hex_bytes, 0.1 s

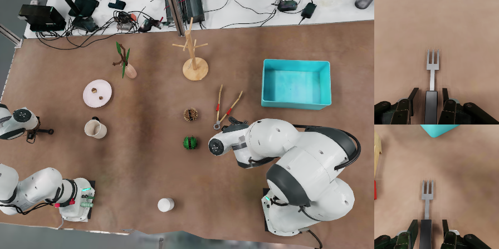R 98 1223 298, 33 86 38, 76 0 -65, 41. L -1097 1231 359, -52 85 4, 12 2 99, 39. Camera 1247, -13 95 28, 99 14 0

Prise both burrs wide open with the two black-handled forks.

8008008008008008008BF80080080080E807805926
